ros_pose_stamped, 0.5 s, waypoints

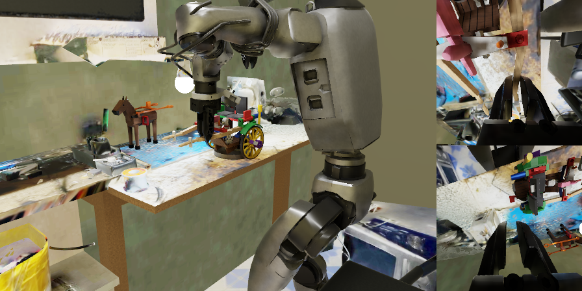R 233 -41 234, -3 -1 -100, 27 96 -2, 14. L 191 178 83, 2 -1 -100, -98 21 -2, 10. Camera -363 749 302, 64 -71 -29, -74 -67 0
right_pose: {position: {x: 0.2325, y: -0.0406, z: 0.2342}, orientation: {x: -0.135, y: -0.991, z: 0.009, w: 0.012}}
right_gripper: {position: 0.0137}
left_pose: {position: {x: 0.1910, y: 0.1777, z: 0.0830}, orientation: {x: -0.630, y: 0.776, z: -0.010, w: 0.008}}
left_gripper: {position: 0.0102}

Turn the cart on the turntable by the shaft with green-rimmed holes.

right_pose: {position: {x: 0.2326, y: -0.0407, z: 0.2345}, orientation: {x: -0.134, y: -0.991, z: 0.009, w: 0.011}}
left_pose: {position: {x: 0.1861, y: 0.1757, z: 0.0827}, orientation: {x: -0.627, y: 0.779, z: -0.008, w: 0.000}}
left_gripper: {position: 0.0104}
